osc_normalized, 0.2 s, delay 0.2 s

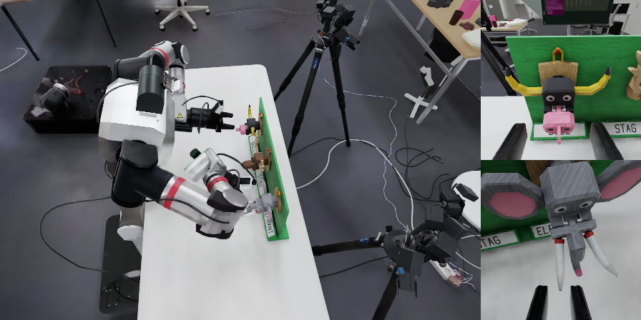R 292 -131 212, 49 -14 -86, -22 -97 3, 20. L 306 245 244, 96 -2 -27, -2 -100 0, 62. Camera 231 -695 1285, 7 57 -82, 99 -13 0

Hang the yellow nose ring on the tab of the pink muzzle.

[0.000, 0.000, 0.000, 0.000, 0.000, 0.000, 0.53, 0.003, -0.013, -0.055, -0.064, 0.039, 0.042, -0.40]
